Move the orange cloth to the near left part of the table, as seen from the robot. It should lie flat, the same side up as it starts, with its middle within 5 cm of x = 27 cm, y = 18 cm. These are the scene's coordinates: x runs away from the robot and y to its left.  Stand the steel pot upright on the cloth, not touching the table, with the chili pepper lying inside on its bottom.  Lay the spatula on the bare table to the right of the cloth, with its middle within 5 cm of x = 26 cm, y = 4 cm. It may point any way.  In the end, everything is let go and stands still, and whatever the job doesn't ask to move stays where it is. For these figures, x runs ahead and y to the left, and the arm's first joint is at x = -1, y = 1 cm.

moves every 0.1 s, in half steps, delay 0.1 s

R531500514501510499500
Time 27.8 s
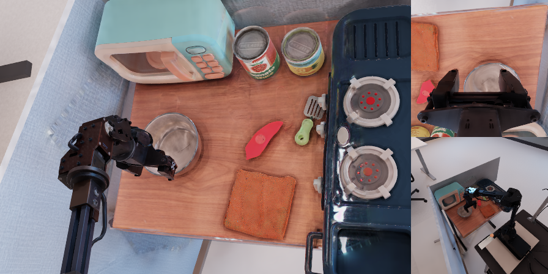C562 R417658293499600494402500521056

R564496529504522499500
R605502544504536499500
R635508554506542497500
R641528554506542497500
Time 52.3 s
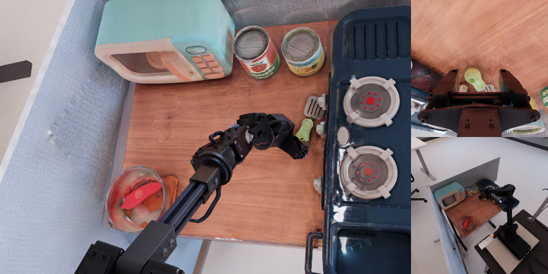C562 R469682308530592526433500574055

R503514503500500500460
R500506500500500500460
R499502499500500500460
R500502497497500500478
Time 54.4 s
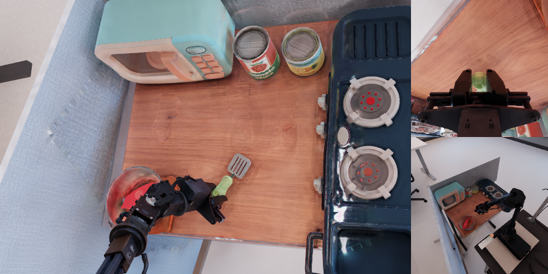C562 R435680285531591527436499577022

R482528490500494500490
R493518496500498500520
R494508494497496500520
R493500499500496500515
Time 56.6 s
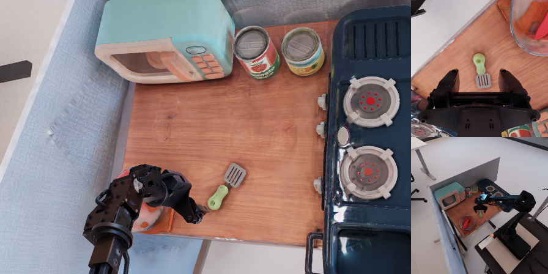C562 R430665281511599507432502573055

R504492501
R503492503
R501494501
R501496501
hold
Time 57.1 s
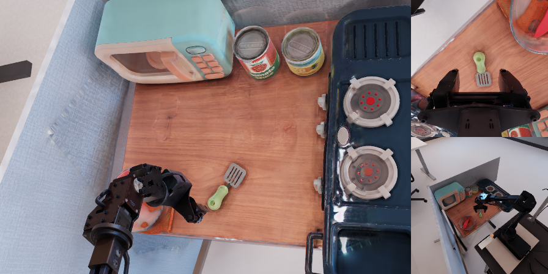C562 R430664281510599508432501574055

hold
hold
hold
hold
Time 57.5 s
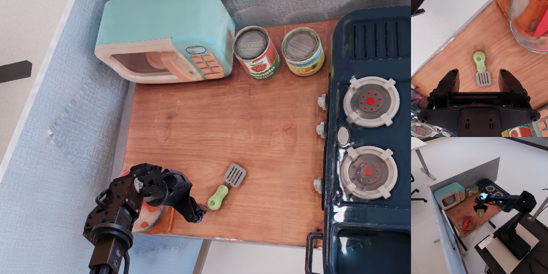C562 R430664281510599508432501574055

hold
hold
hold
hold
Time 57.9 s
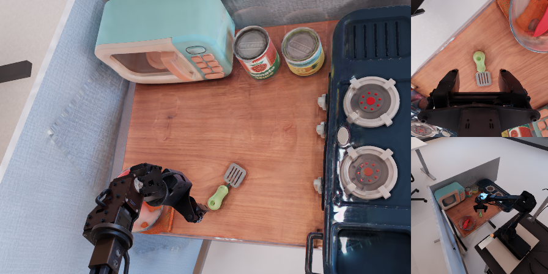C562 R430664281510599508432501574055

hold
hold
hold
hold
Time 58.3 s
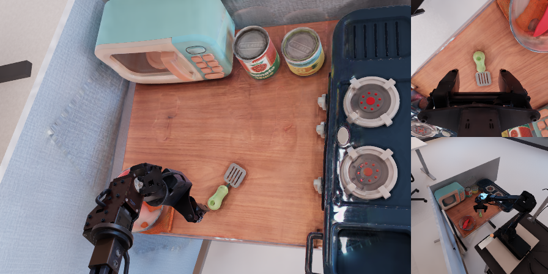C562 R430664281510599508432501574055

done
